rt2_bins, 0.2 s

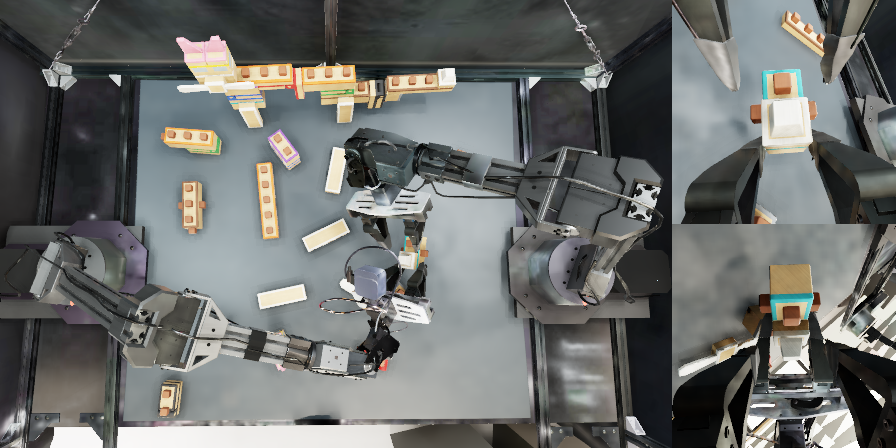R 46 -136 104, -63 -41 -66, -14 -78 61, 50. L 7 -162 63, 76 -48 -44, -13 -78 62, 31. Camera 0 0 850, 11 -2 -99, 0 -100 2

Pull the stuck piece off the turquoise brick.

0 125 126 127 129 129 127 21 128 128 128 128 128 128 255
